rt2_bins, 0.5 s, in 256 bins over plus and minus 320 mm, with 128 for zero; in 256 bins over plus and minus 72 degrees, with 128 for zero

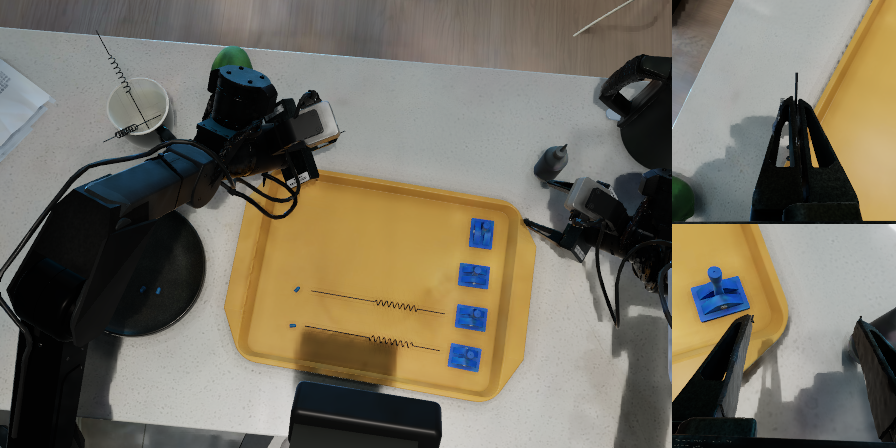R 501 -214 76, 38 75 -54, 92 -38 13, 59. L 509 94 184, 48 -62 -62, -86 -47 -19, 1. Camera 144 24 1118, 26 4 -96, 17 -99 0

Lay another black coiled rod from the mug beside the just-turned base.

0 147 112 121 167 124 109 105 102 86 101 150 137 110 255
